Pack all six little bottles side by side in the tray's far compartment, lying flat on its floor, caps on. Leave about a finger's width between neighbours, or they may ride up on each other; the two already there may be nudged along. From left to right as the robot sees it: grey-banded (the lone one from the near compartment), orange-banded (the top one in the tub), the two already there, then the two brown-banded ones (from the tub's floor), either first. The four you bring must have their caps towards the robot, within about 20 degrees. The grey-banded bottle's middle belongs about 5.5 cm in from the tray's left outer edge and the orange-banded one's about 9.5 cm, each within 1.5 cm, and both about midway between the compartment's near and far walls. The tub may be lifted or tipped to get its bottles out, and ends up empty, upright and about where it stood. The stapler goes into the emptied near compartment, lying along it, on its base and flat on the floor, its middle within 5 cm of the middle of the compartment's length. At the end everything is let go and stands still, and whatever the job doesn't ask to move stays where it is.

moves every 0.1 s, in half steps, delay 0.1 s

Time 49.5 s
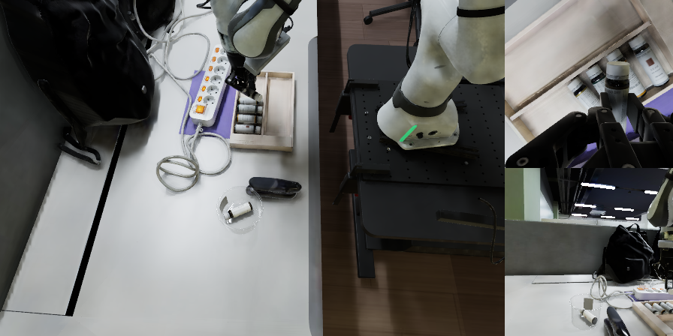C563 R497688412514599494440504420022e569542391

R522506591497444495490
R519520582497446495490
R516526568498450494490
R511526551499458496490
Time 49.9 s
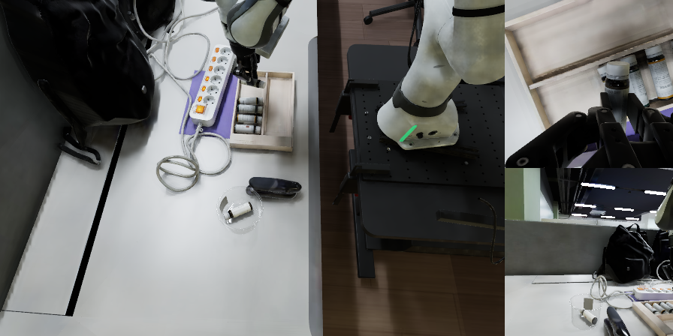C563 R499691424516599495463501407022e566543394

R507526533501466498490
R506522521501472498490
R504518514501478498490
R503514512500482500490
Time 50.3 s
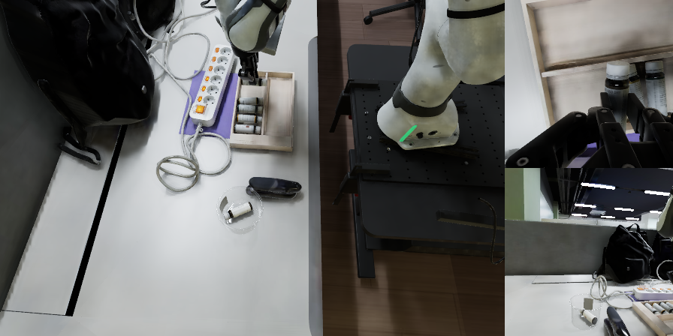C563 R499697428518598497479501402022e561546395

R504510514500484500490
R504508514500486500490
R504506514500486500490
R503504512500488500490
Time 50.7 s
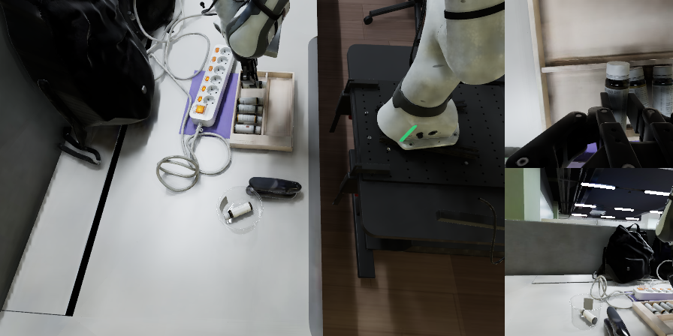C563 R500700429519598498488500401022e558548395

R503498510500492500490
R503492510
R502488508
R502486508
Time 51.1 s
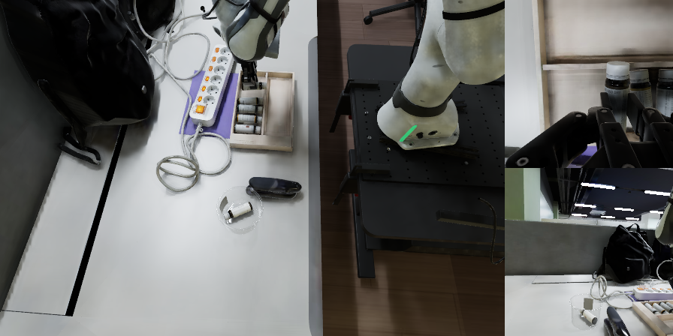C563 R500702429519598498492500400022e557549395

R503486505
R503486505
R505486503
R504488501
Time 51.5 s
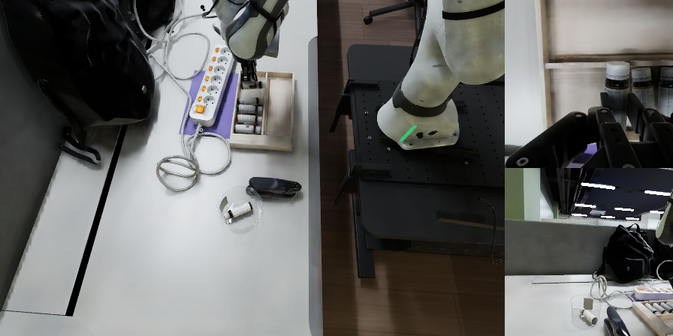C563 R499702430519598499492500400022e557549396

R506490498
R507492496
R509496496
R511498495
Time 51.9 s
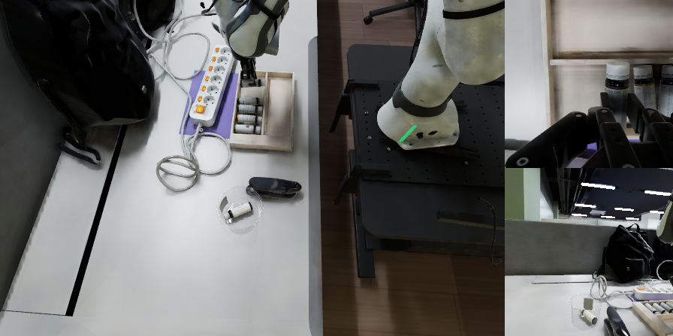C563 R499701431518598499493500400022e558549396

R509500496
R505500497
hold
hold
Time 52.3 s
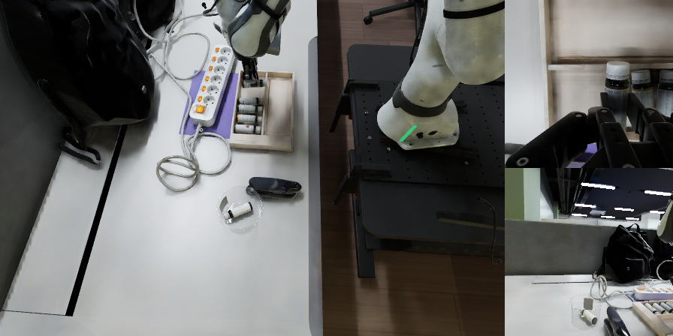C563 R500700430518598499493500400022e558548396

hold
hold
hold
R496508499
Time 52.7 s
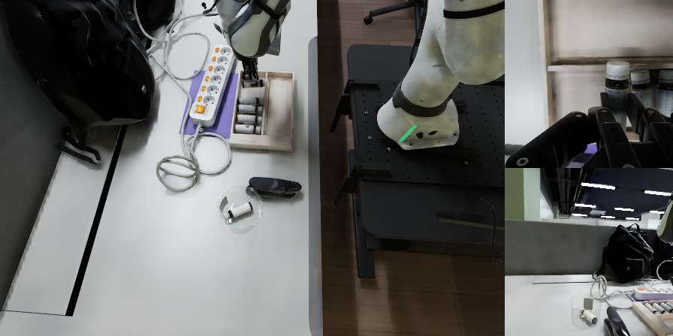C563 R500700430519598499492500400022e558548396

R491514498501500498490
R487518499
R484522502
R481526505501500496490
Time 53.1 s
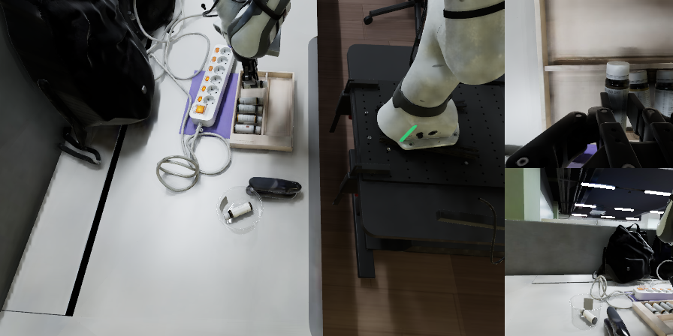C563 R500701429519598498492500400022e558548396

R477526508
R477528508
R477528508
R484530508
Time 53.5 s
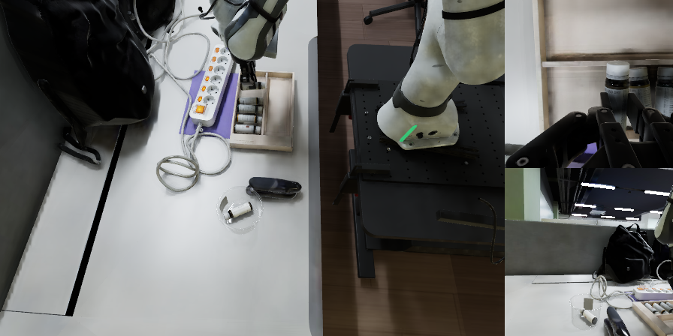C563 R499702429520598499492500400022e556550396

R487532507501500496490
R487528507
R489530505501500502490
R489532505502500506490
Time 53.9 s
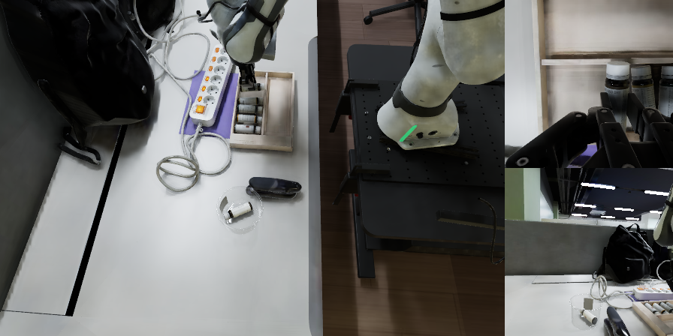C563 R498704429521598499492501400022e554551396

R489528505502500506490
R491530506501500512490
R495532505501500520490
R497528505501500518490
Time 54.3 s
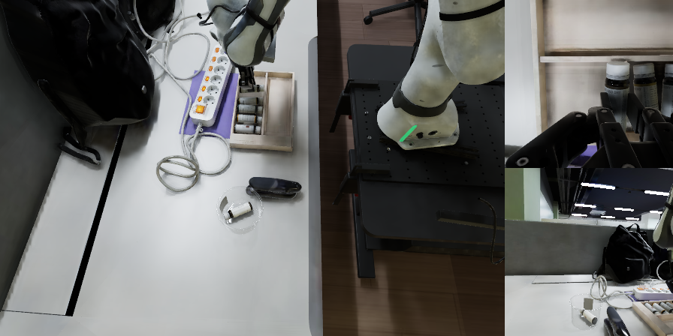C563 R497706429519598500493502400022e553552396

R501522504499498513490
R499514504500498508490
R497510503500498506490
R496510501
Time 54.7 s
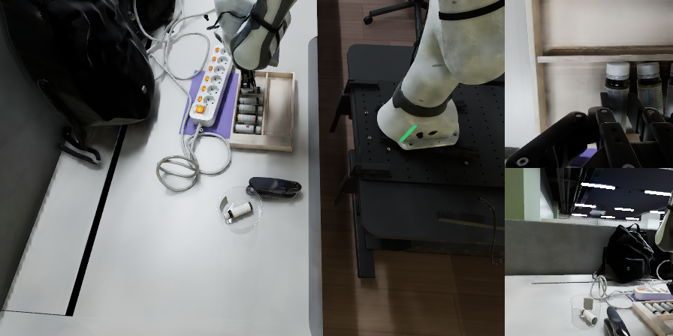C563 R498708429515599501492502400022e553552396

R496508501
R496508501
R497508503
R499506502
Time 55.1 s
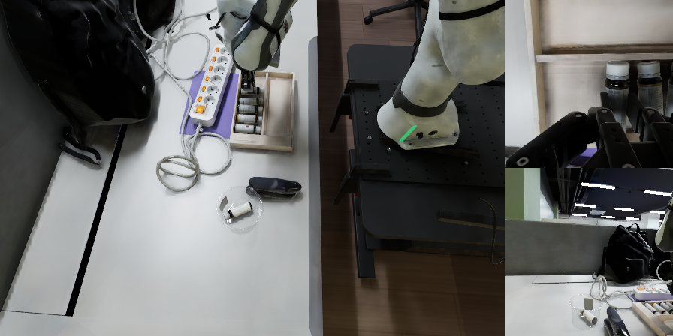C563 R498708429512599501492502400022e553552396

R499506502
R498504501
hold
hold
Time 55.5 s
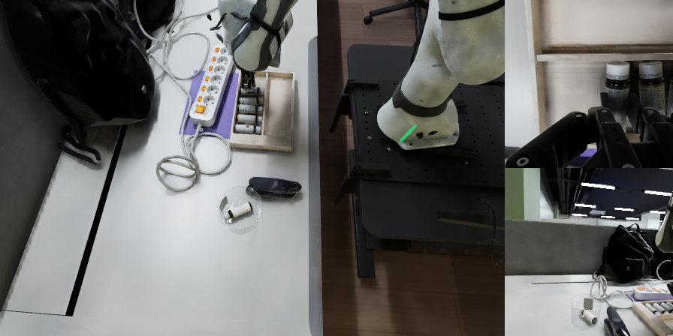C563 R498709430512599501493502400022e553552396

hold
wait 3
R498500501500500500514
R498500501500500500509
R499500502500500500509
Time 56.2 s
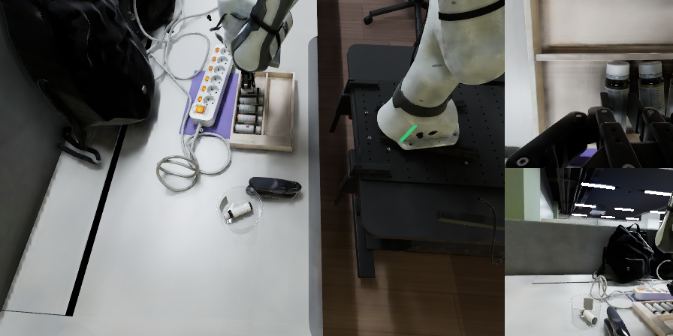C563 R498709430512599501493502400025e553552396

hold
hold
hold
R498474501
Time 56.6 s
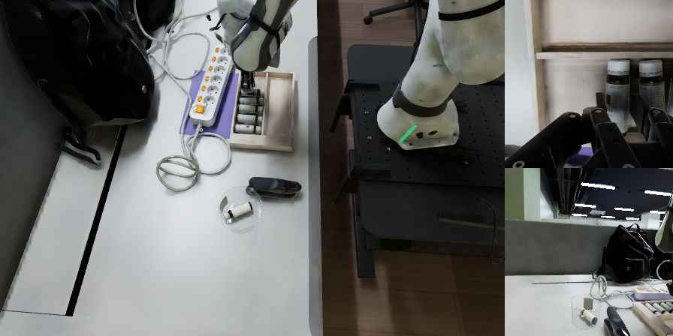C563 R497709430512599501493502400030e553552396

R496448499
R494416470500496500494
R497388443500490500494
R503394417501488502500
R514410403501488502500
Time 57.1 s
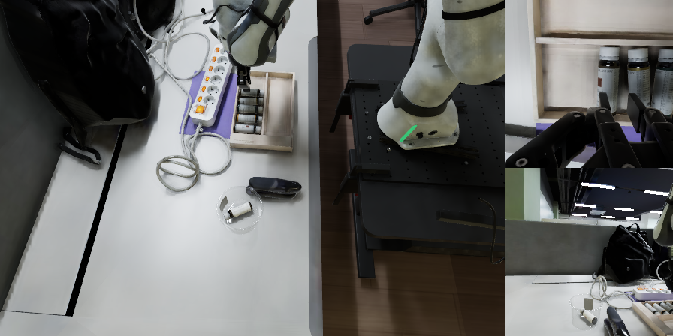C563 R493701426510599501496502400024e557549394

R526430400502488501500
R532452425502492499500
R530468426502492499500
R528478425502492499500
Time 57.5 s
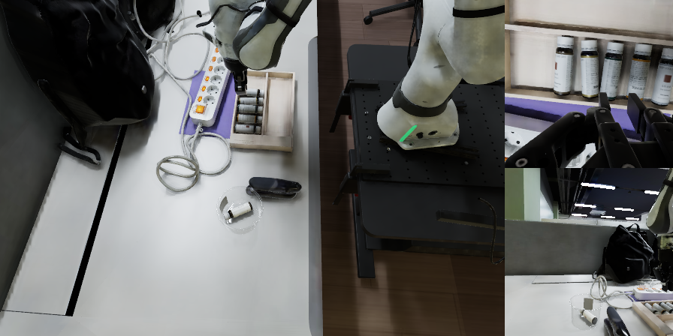C563 R492692412508600502503501400024e566543391

R525482413504490501500
R522484426504492501500
R519486421505492503500
R515486422503492503500
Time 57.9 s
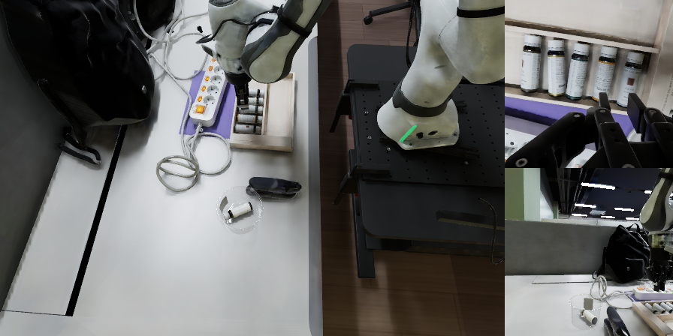C563 R493691400508600502509502400024e569542388

R513488414503490505500
R512488429505492505500
R512488427505492505500
R513488424505492505500
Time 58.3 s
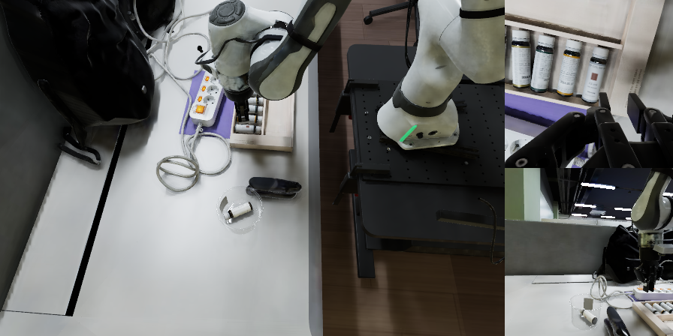C563 R493691387506600503514502401024e570541385

R511488416505490505500
R511488431503492505500
R508488428503492505500
R506488426505492505500
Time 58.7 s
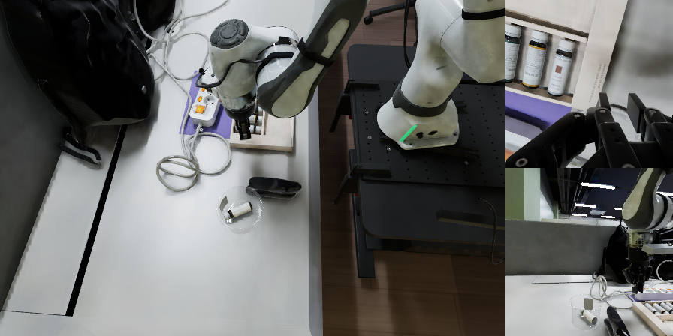C563 R493691375505600504519503402024e570541382

R503488418506490507500
R503488431505492505500
R500490428505492505500
R497492426505492505500
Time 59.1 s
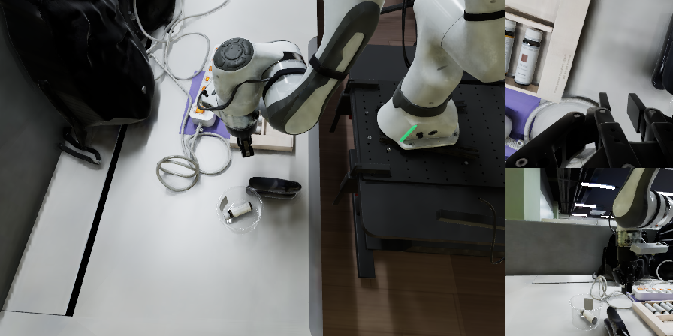C563 R494690363503600505525504403024e571542378

R497494418505490505500
R497498433507492504500
R496500429507492504500
R495502427507492504500
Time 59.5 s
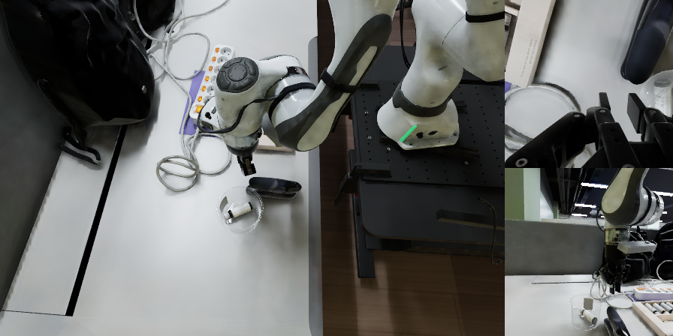C563 R494689350500600505530505405024e572542375

R494502421507490504500
R495502433507492502500
R495506441509492502500
R496508453509494502500
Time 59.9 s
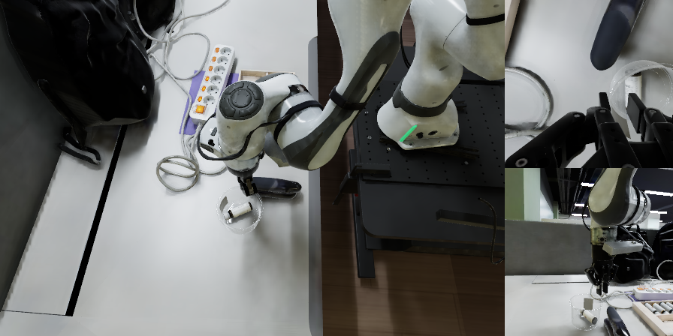C563 R493690338498600506535506406024e571544371

R496510462509496502500
R498510468508496500500
R497508474508498500500
R497506480506498500500
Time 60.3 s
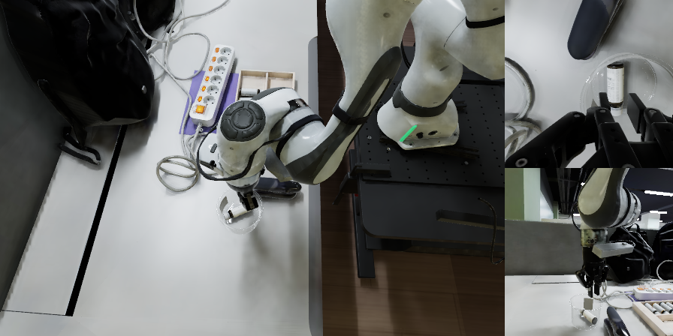C563 R493691331497600507538507408024e569545368

R498504486506498500500
R499502488506498500500
R499502488506500500500
R498500486506500500500
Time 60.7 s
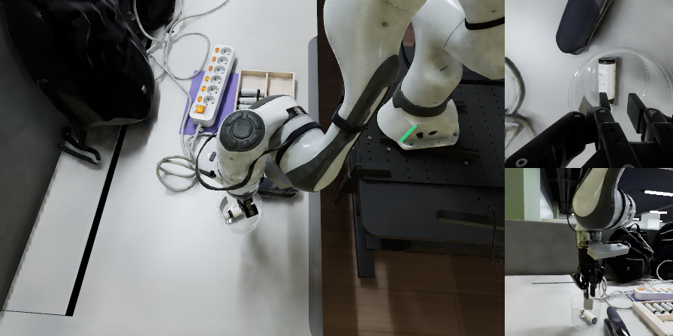C563 R492692328496600507540508408024e568547366

R500500492508500500500
R501500498508500500500
R501498502508500500500
R502498506506502500500
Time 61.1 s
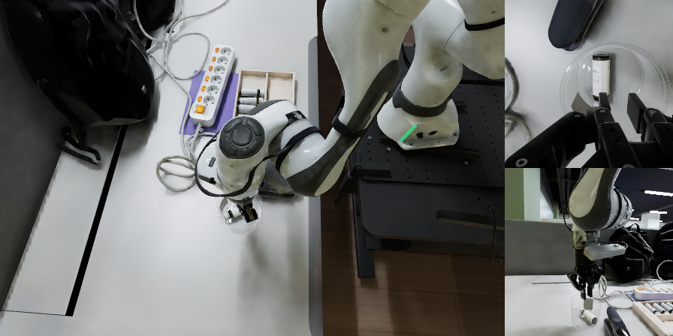C563 R492693325496600507540508409024e567547365

R502496508506502500500
R502496508506502500500
R502496506
R501496504
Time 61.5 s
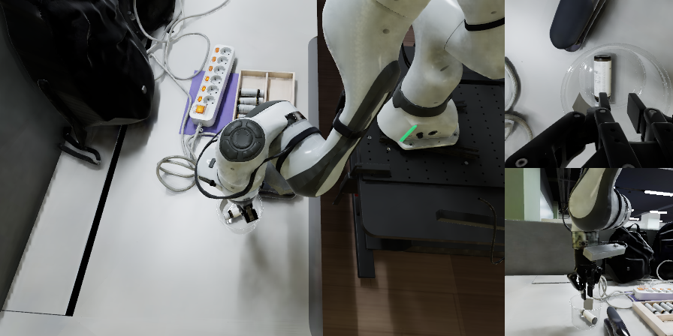C563 R492693326496600509540510409024e567547365

hold
hold
hold
hold
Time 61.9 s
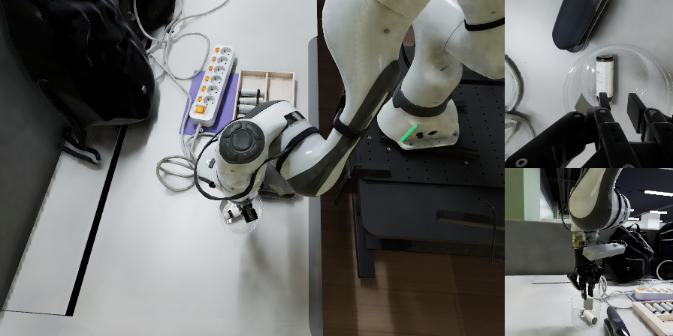C563 R492693326496599510540511409024e567548365

R499516502502498501500
R495536503505498503500
R491558506507496502500
R485574506507496504500
R478576504506496507500
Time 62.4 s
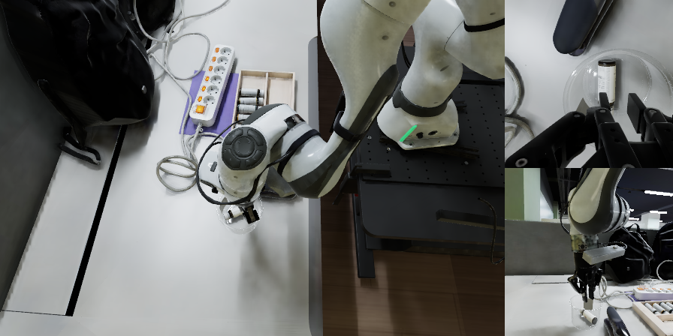C563 R493696327496599513541513410024e566549364

R478560502503496505500
R479550499
R481540499
R482536501
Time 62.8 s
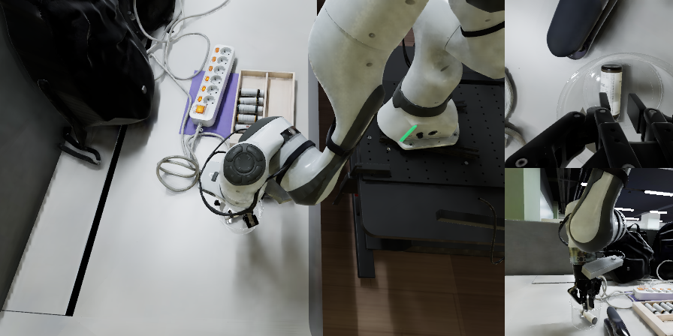C563 R492704328495599516542516411024e562553360

R484528502
R486526502
R486526502
R488520501
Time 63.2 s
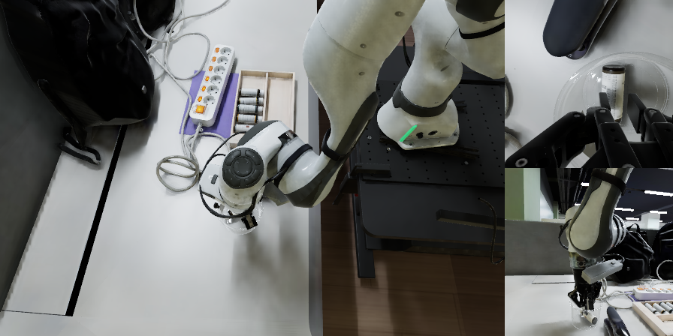C563 R492707328495599516542516411024e560555359

R488522501
R488522503
R488524503
R489524505
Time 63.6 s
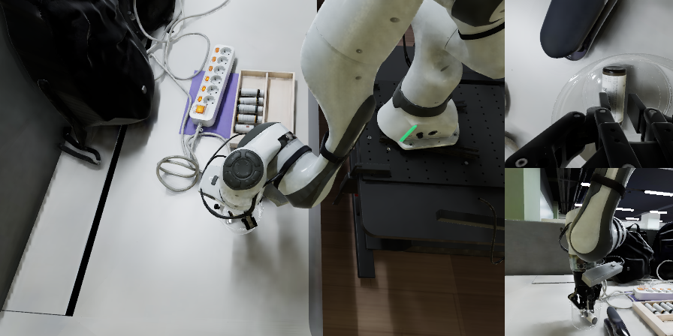C563 R492709328495599516542516411024e559556358

R488520503
R488516501
R490512501
R489510499
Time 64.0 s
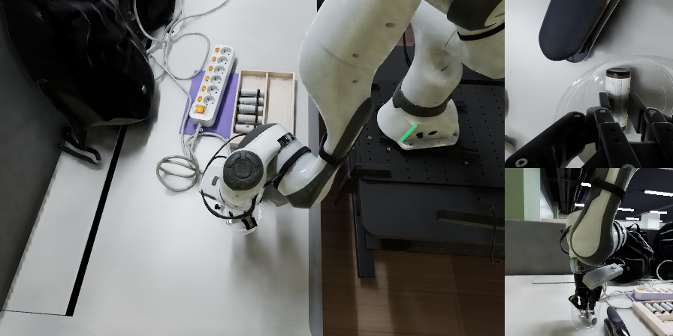C563 R491711329495599516542516411024e558557357

R490510501
R490510501
R492510500
R494508502
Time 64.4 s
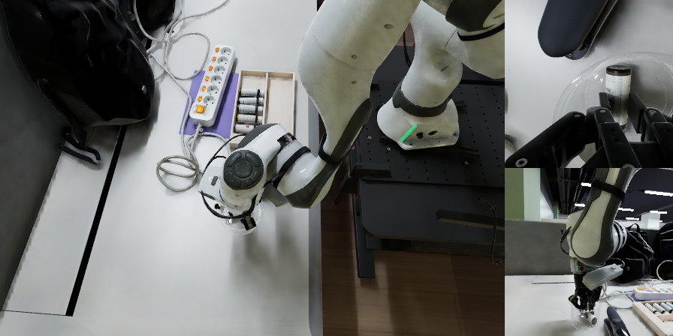C563 R491711329494599515542516411024e558558357

R499508502
R501506502
R501506502
R501506504
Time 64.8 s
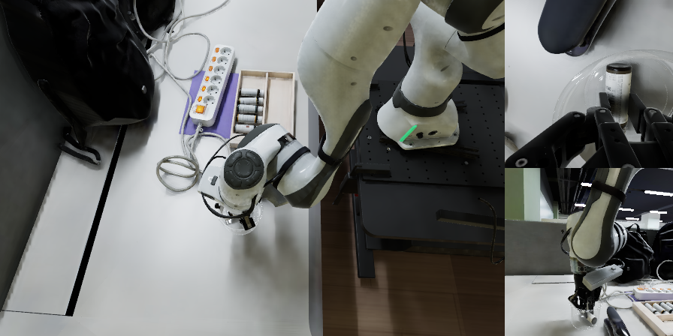C563 R490711329493599515542516411024e558558357

R503506503
R503506503
R503506503
R503506503
R503506503
R503506503
R503506503500500500476
R503506503500500500476
R503506503500500500479
R502504501500500500483
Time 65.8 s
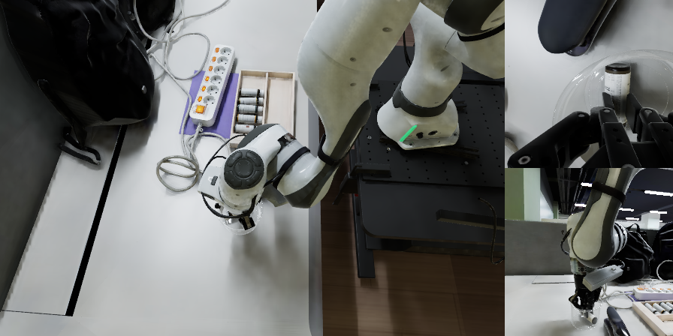C563 R490711329493599515542516411018e558558357

R502504501500502500483
R500500500500500500483
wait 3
R505484497
R511468493498500501490
R513444488497504503490
R516418483495508503490
R517396485493524504490
R518382491492538502490
